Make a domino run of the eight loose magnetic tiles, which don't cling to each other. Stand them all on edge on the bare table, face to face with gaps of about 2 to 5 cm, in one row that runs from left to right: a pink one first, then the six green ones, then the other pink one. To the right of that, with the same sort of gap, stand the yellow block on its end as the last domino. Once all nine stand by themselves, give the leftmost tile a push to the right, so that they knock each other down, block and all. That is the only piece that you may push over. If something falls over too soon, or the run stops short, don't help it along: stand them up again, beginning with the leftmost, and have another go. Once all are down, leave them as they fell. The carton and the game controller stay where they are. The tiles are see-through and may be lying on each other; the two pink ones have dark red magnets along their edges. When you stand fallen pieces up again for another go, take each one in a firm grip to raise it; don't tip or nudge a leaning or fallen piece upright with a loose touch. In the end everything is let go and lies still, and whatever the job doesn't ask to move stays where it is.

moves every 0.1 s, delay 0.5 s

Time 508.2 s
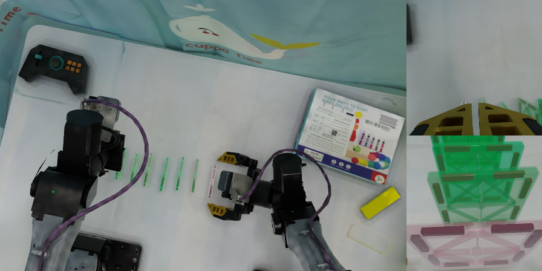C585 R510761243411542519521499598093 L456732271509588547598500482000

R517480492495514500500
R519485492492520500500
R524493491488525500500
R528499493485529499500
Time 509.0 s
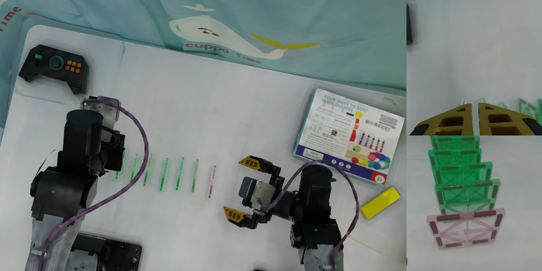C585 R521748241415540535537496593093 L456732271509588547598500482000

R541510491483532500500
R542511489484532500500
R543512489484531500500
R544510488485531499500
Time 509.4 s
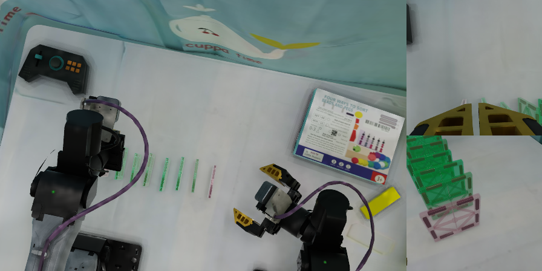C585 R529743240428542555561501579093 L456732271509588547598500482000

R545507489487530499500
R546503489488530499500
R547499490490530498500
R547498490491529497500
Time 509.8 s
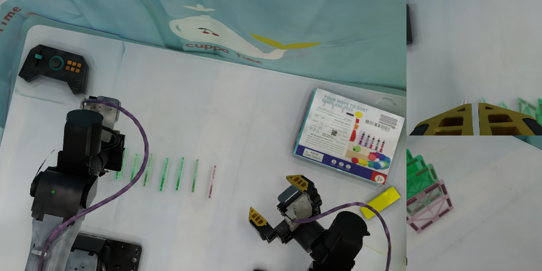C585 R539742238443546568579507561093 L456732271509588547598500482000

R547499489491529497500
R547499489491529497500
R547499489491529497500
R548499489491530497500
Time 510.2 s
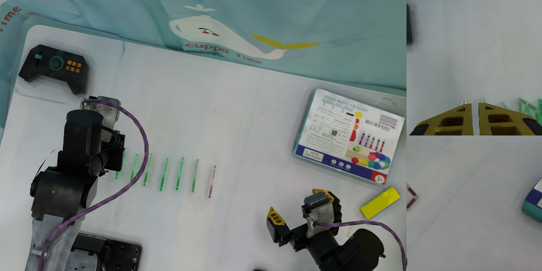C585 R551743235464554577593513534093 L456732271509588547598500482000

R548500490491530497500
R548501490491531497500
R548502491491532497500
R550500492492533495500
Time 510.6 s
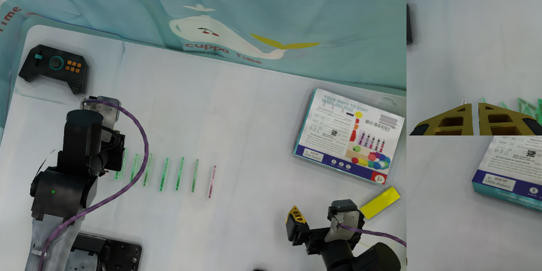C585 R563743232486560579599515506093 L456732271509588547598500482000

R552498494493534493468
R553497496494534492468
R551497498495534491482
R549497499495534490500
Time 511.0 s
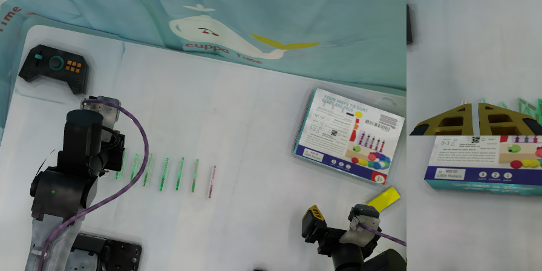C585 R574746229507568573596515477093 L456732271509588547598500482000

R546498500496535489500
R545500500496536489500
R543503502498533489500
R540504502499530489500
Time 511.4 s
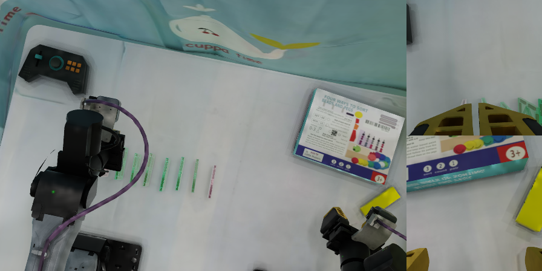C585 R583749227523575562587513453062 L456732271509588547598500482000

R533499502501523489500
R528500503502516489500
R524501503503511490500
R521505503502508492500
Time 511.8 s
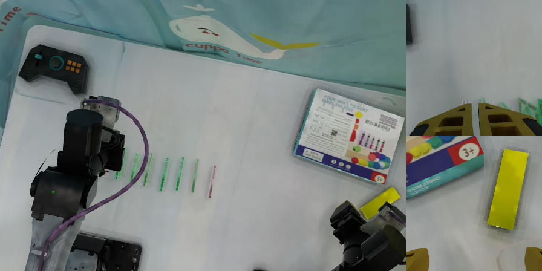C585 R590754228537580547573506432062 L456732271509588547598500482000

R519505502502507492500
R517501502502506492500
R517500501502506492500
R518502501501506493500
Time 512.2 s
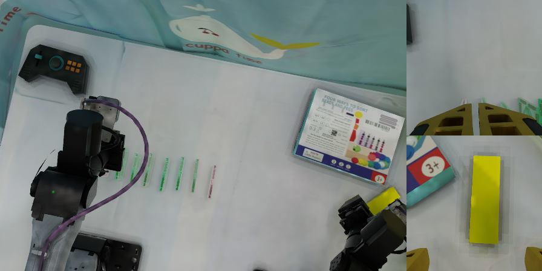C585 R596757229547580538561502421062 L456732271509588547598500482000

R518504500500506493500
R517505499500506493500
R516501498501506493500
R515498498501506493500
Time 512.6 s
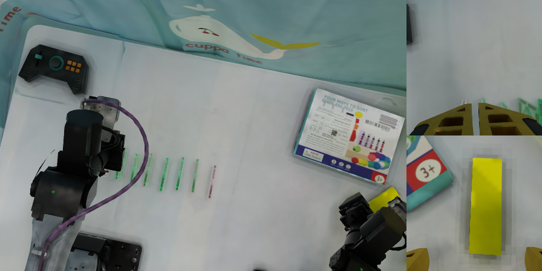C585 R596760230547580538561502421062 L456732271509588547598500482000

R515497498501506493500
R514497497500506493500
R514498496500506494500
R513498496499506494500
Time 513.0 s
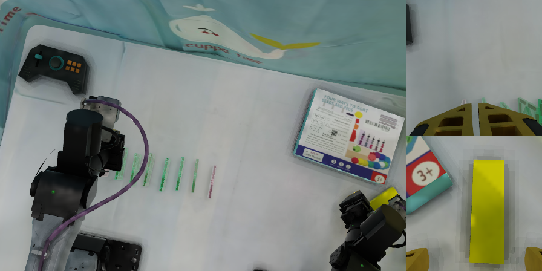C585 R597762231547579538560502420062 L456732271509588547598500482000

R513498496499506494500
R513498496499506494500
R513498496500506494500
R513498496500506494500
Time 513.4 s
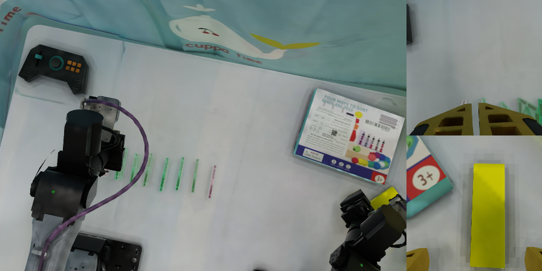C585 R598762231548579539560503420062 L456732271509588547598500482000

R512498496500505494500
R511499496499505495500
R510499495499505495500
R510499495499505495500
R510498495499505495500
R510498496500505496500
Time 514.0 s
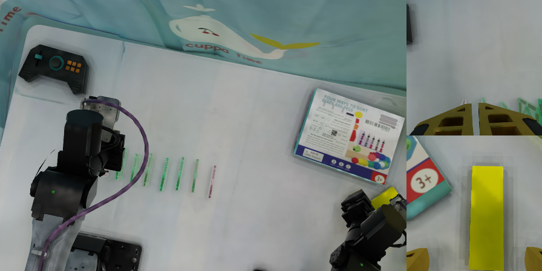C585 R598762232549578539560502420062 L456732271509588547598500482000

R510498496500505496500
R509498496500505496500
R509498496500504496500
R509498496500504496500
